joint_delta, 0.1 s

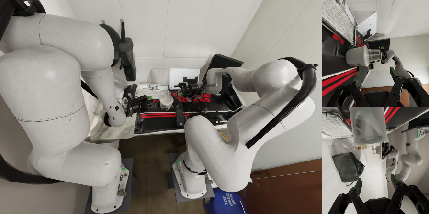R joints 105 -54 -129 -111 34 95 47, 491 -218 196, -8 100 0, -100 -8 0, 88. L joints -15 22 11 -153 -119 91 84, 432 -29 144, 42 -91 -4, 2 -3 100, 88. Camera -102 -7 719, 63 -11 -77, -11 -99 5

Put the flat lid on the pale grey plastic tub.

R501496501500500505501500
